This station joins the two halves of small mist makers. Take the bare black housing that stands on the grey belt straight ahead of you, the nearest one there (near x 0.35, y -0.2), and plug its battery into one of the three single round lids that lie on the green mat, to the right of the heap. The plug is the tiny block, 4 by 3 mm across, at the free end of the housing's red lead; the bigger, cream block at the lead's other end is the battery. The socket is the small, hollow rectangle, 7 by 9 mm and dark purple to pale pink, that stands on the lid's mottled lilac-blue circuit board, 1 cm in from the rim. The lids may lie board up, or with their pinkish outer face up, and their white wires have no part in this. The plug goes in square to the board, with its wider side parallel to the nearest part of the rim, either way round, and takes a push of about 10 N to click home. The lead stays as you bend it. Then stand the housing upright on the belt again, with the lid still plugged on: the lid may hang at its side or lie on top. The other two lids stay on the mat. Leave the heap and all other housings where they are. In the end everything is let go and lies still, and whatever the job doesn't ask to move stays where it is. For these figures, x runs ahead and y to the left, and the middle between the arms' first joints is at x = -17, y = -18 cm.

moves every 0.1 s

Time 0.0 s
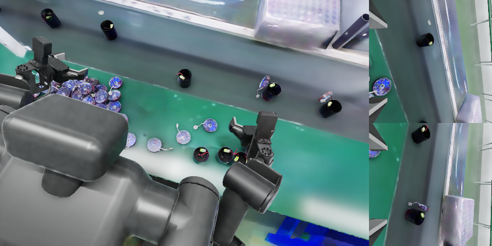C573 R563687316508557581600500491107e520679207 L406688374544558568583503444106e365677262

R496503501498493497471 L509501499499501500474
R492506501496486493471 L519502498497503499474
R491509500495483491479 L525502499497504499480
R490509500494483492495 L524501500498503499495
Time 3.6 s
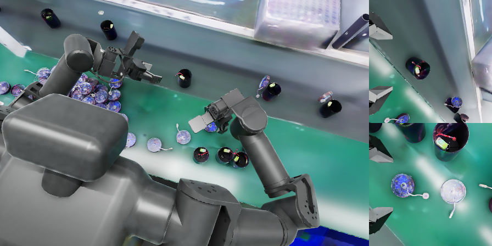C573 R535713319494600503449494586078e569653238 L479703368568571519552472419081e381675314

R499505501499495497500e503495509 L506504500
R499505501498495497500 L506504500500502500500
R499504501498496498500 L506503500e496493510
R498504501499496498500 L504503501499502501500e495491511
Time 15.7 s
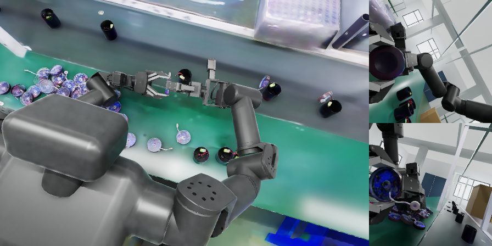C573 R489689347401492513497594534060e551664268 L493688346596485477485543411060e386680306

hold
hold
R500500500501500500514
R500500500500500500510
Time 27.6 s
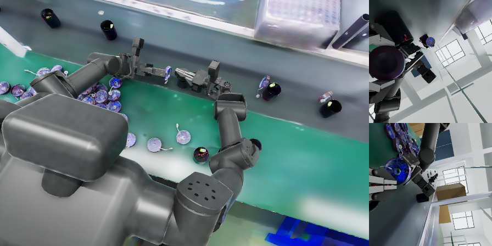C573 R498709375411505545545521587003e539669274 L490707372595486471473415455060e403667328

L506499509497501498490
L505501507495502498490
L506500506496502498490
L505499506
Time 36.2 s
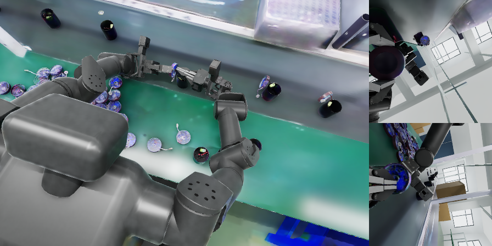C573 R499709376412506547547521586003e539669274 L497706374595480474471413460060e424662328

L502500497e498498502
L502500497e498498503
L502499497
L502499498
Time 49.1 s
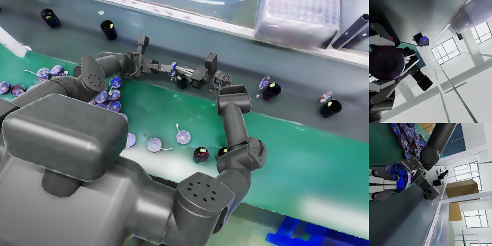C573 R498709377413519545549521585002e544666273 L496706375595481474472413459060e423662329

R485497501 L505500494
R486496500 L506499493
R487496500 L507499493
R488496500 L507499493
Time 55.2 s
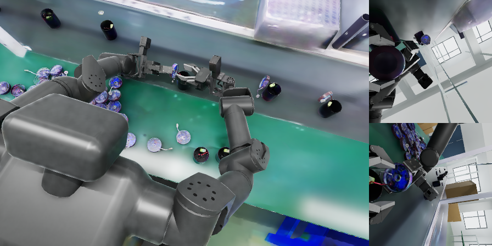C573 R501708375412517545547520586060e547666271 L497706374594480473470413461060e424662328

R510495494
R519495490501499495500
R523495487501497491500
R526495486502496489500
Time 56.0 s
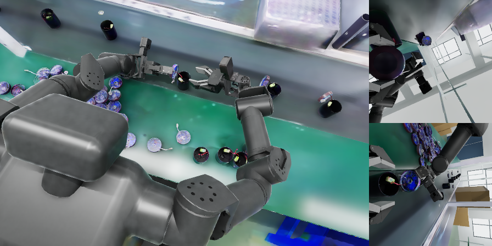C573 R516704367414532540545508589060e558660264 L497707374595481474472410466060e423661330

R517497491501498494500 L500495503491501503490
R508498495501498496500 L501496501495501502490
R502500498 L501498501
hold
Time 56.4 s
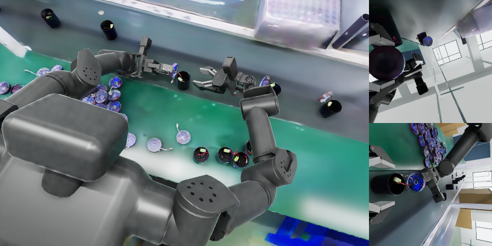C573 R519703366415535539544505590060e560658262 L497706374595481474474408471060e421659333

hold
hold
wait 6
R510498495 L502499499504499506490
R519497491500499498500 L503499498508499514490
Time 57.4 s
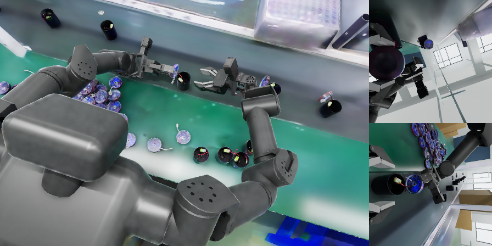C573 R521703364415536538542505590060e561658262 L498708374596488474480407469060e416654337

R526497490 L501493498510498517490e444449539
R526495491501500497500 L503490496510499517490e458455526
R526495491501500497500 L503491496509500514490
R526495490501500497500 L504494498509500514490
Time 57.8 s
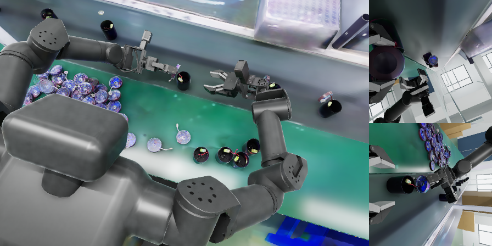C573 R530702360416539537541503591060e564655259 L499707373596517477505411455060e400637348

R526495490 L502496498509499515490
R524495491501500498500 L502496498508499514490
R516497494 L501496498505500509490
R507499498 L502498498506500510490
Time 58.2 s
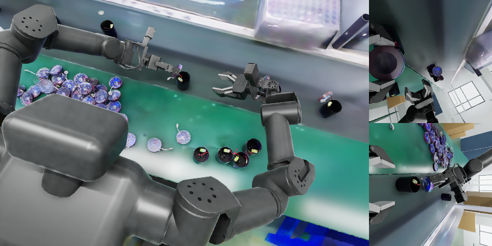C573 R538701357416540537541501591060e566653257 L500707373591537482522418447060e397628350

R503499500 L501502498509499514490
L503498498509500515490e495483503
L503498498509499516490e498485502
L505496499509499515490
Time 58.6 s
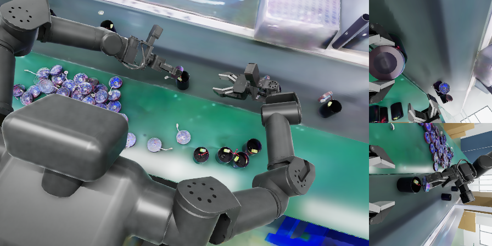C573 R538701357416540537541501591060e566653257 L500708373579560490542434438060e396621351

L505497497509500515490
L505499498509499515490
L504500497509499515490
L503501497509500516490
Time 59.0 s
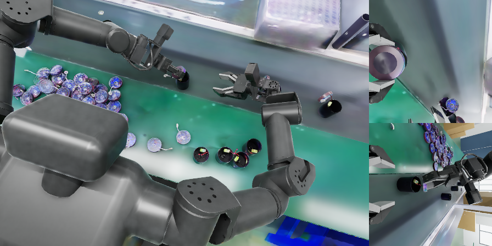C573 R538700357416540538541501591060e566653257 L501709372563578501557455431060e402614352

L503501497509500516490
L504501498509500516490e520495499
L504502498509499516490e521498498
L506501498509499515490
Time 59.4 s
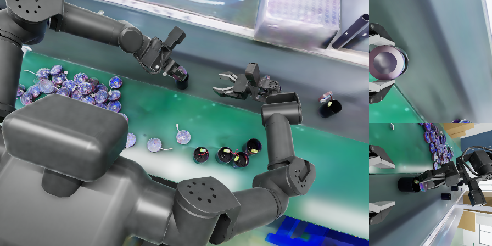C573 R538700357417540538541501591060e566653257 L502710372541590513567480428060e411611351

L505502497508500515490
L504502500509499515490
L503503500509499516490e527509493
L503503499509499516490e526515492
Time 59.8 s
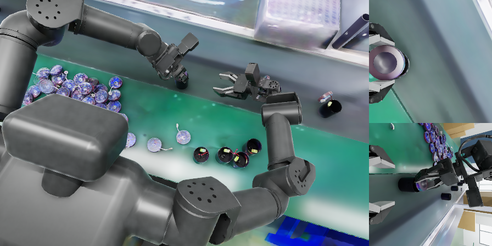C573 R538700357417540538541501591060e566653257 L502711372520595525569504428060e422610349

L505504498508498515490
L505503496504500508490
L503502499e504506498
L498502502
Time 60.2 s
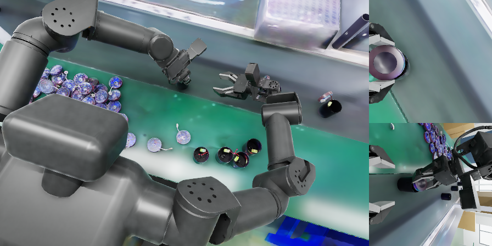C573 R538700357417540538541501591060e566653257 L503712371508595532568518429060e430613346

hold
hold
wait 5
L501501500498499499490
L501502500496499498490
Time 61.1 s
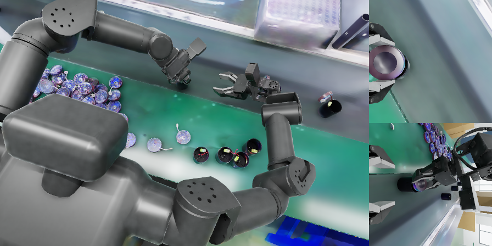C573 R538700357417540538541501591060e566653257 L503712372509595530569516429060e429615347

L500502500494500498490
L501502500494500498490e494513502
L502502501494499498490e493516502
L502503499493499497490
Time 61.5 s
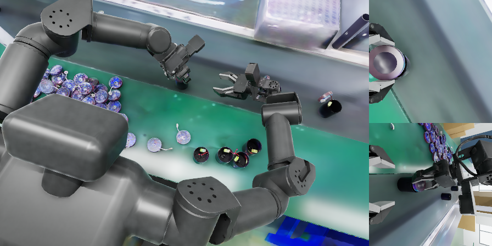C573 R538700357417540538541501591060e566653257 L503713372511597522569508428060e427618347

L502501499496499498490
hold
hold
hold
hold
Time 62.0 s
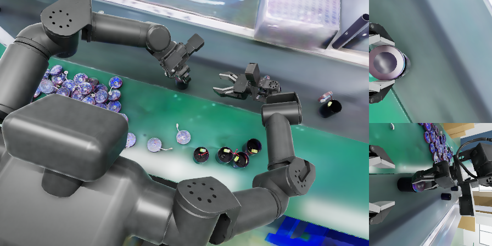C573 R538700357417540538541501591060e566653257 L503713372512597520570506429060e427619347

L501500499500500500526
L500500499500500500526
L500500499500500500522
L500500499500500500507
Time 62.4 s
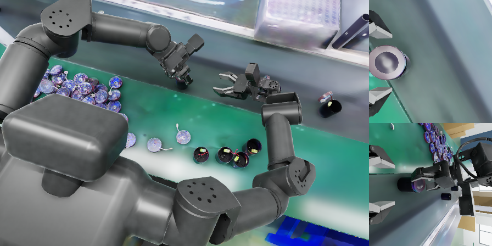C573 R538700357417540538541501591060e566653257 L503713372512597520570506429084e427619347

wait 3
L500499500
L500497500
L498487498
L497477497
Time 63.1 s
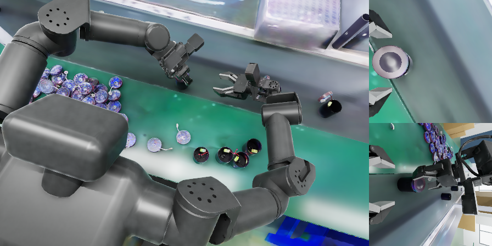C573 R538700357417540538541501591060e566653257 L503710370511597520570506429085e425617348

L488466499e474492508
L479459500e464491510
L471463503
L465467505
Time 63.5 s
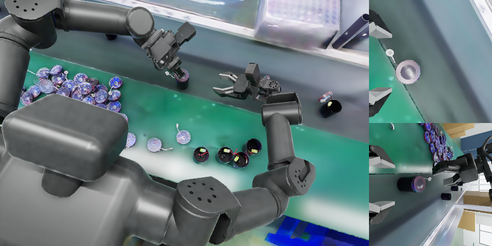C573 R538700357417540538541501591060e566653257 L493696371512597520570506429085e413613351

L477481505
L494493502
L501499498
hold
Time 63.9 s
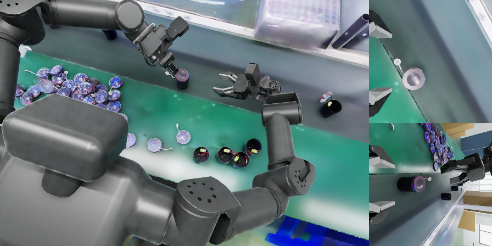C573 R538700357417540538541501591060e566653257 L489693372512597520570506429085e407610352

hold
hold
hold
hold
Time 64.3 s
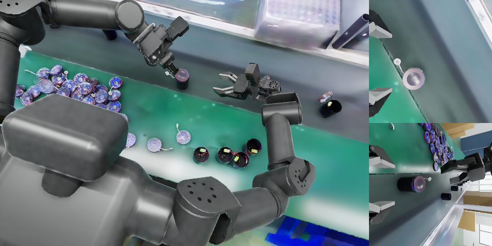C573 R538700357417540538541501591060e566653257 L489693372512597520570506429085e407610352

hold
hold
hold
hold
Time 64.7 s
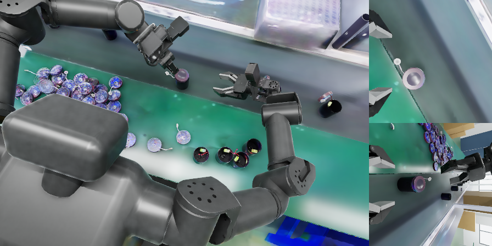C573 R538700357417540538541501591060e566653257 L489693372512597520570506429085e407610352

hold
hold
hold
hold
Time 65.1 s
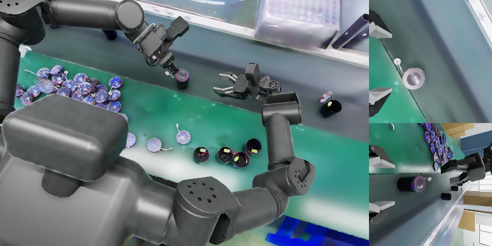C573 R538700357417540538541501591060e566653257 L489693372512597520570506429085e407610352

done
